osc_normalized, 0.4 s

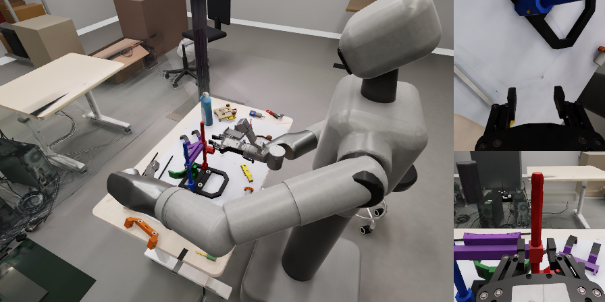R 468 -31 198, 100 4 1, 4 -100 2, 25. L 464 207 97, -19 -55 -81, -57 -61 55, 43. Camera 95 614 844, 32 -65 -69, -90 -44 0

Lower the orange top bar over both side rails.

[-0.001, 0.007, -0.006, 0.000, 0.000, 0.000, 0.27, 0.036, 0.180, -0.039, 0.289, -0.076, -0.337, -0.26]
